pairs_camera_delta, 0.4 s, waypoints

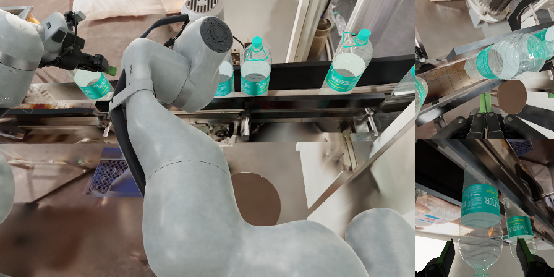R -126 -189 793, -41 0 91, -64 71 -29, 88. L -287 -204 807, 59 10 80, 79 7 -60, 0. Camera 860, -8 -49 -87

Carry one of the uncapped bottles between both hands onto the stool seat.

R: position x=-3 y=-8 z=-1 rotation rx=+1.7 ry=-0.3 rz=+0.6 | L: position x=-1 y=-9 z=-4 rotation rx=+0.9 ry=+1.9 rz=+0.1 grip=+1
